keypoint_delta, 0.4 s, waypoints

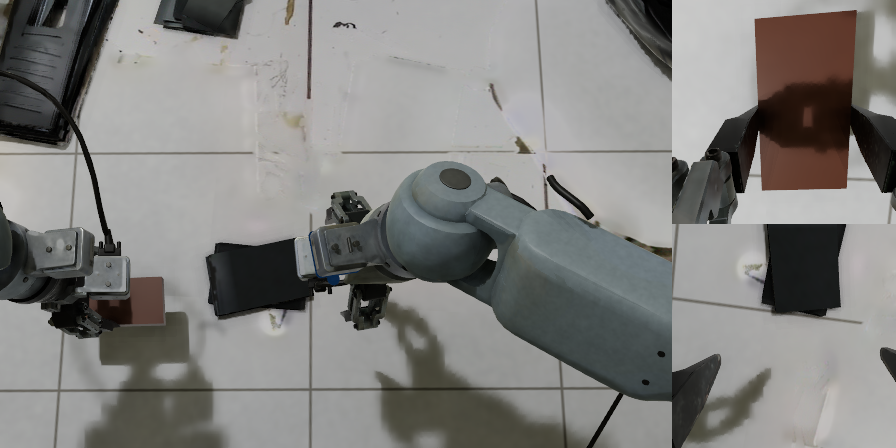R -1 1076 254, -30 95 10, -17 -15 97, 101. L -257 1116 224, 26 97 2, 5 1 -100, 54. Camera 1187, 0 96 27, 100 0 0

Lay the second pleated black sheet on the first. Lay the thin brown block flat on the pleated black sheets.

R541480495498501496498499504 L508500502497500507503500485
